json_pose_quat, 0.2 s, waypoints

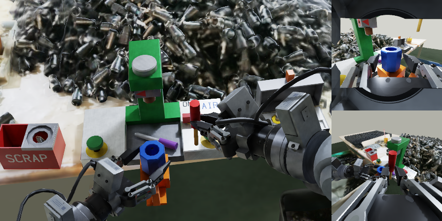R 550 -57 218, 70 60 -39, 65 -76 0, 17. L 585 29 88, 69 -72 -1, -72 -69 0, 69. Camera -4 -1 850, 68 0 -73, -8 -99 -7
{"right": {"position": [0.550, -0.057, 0.218], "rotation": [0.190, -0.782, -0.291, -0.518], "gripper": 0.017}, "left": {"position": [0.585, 0.029, 0.088], "rotation": [0.278, 0.654, -0.278, 0.646], "gripper": 0.069}}

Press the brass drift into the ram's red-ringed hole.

{"right": {"rotation": [0.190, -0.781, -0.291, -0.518], "gripper": 0.000}, "left": {"position": [0.576, 0.039, 0.114], "rotation": [0.278, 0.657, -0.278, 0.644], "gripper": 0.070}}
